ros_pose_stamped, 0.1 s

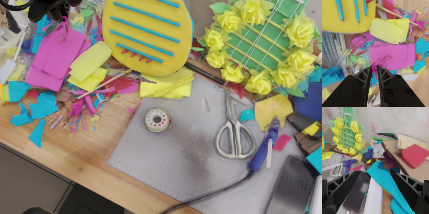R 358 -303 163, 77 21 -60, 28 -96 2, 82. L 449 405 92, 0 0 -100, -100 2 0, 12. Camera 114 -21 811, 31 16 -94, 45 -89 0
right_pose: {position: {x: 0.3581, y: -0.3029, z: 0.1630}, orientation: {x: -0.886, y: -0.128, z: -0.443, w: 0.054}}
right_gripper: {position: 0.0822}
left_pose: {position: {x: 0.4495, y: 0.4053, z: 0.0923}, orientation: {x: -0.701, y: 0.713, z: -0.001, w: 0.001}}
left_gripper: {position: 0.0122}

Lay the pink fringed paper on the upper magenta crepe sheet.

left_pose: {position: {x: 0.4492, y: 0.4052, z: 0.0836}, orientation: {x: -0.701, y: 0.713, z: 0.000, w: 0.000}}
left_gripper: {position: 0.0058}
